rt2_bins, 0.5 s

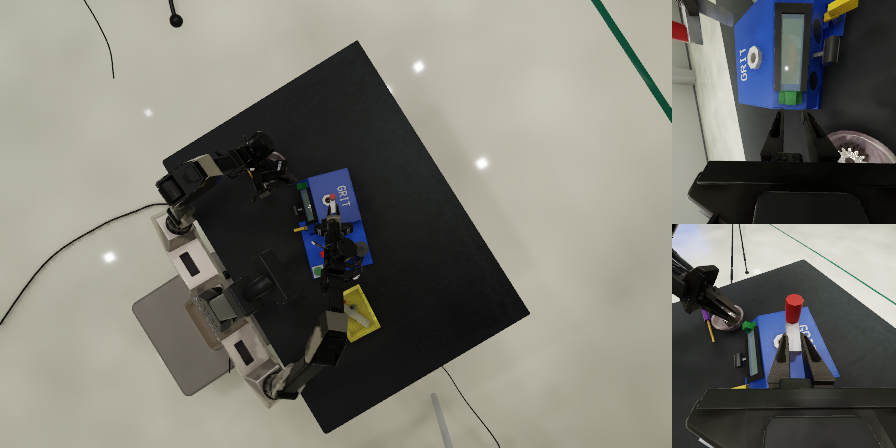R 434 80 194, 45 80 -39, 87 -49 -2, 18. L 363 236 123, 40 -65 -65, -73 20 -65, 29. Camera 382 -31 1459, 3 5 -100, 85 -52 0

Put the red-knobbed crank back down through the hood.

0 132 153 120 128 126 132 255 128 128 128 128 128 128 182
